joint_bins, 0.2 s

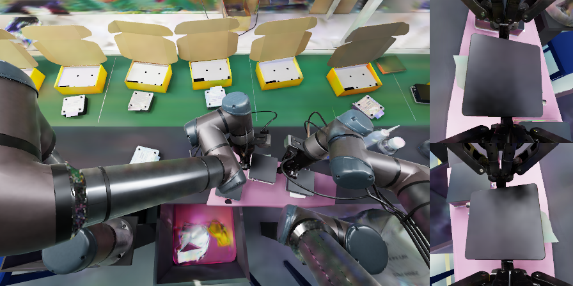R joints 72 -114 146 -107 -73 88, 242 -243 76, -16 35 -92, 93 -25 -26, 0. L joints 24 -69 110 -136 -113 -144, 261 -120 69, -32 -22 -92, -94 23 27, 0. Camera 72 5 750, 39 0 -92, 0 -100 0

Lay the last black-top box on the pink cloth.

128 132 131 121 128 128 0 128 130 130 124 128 128 0
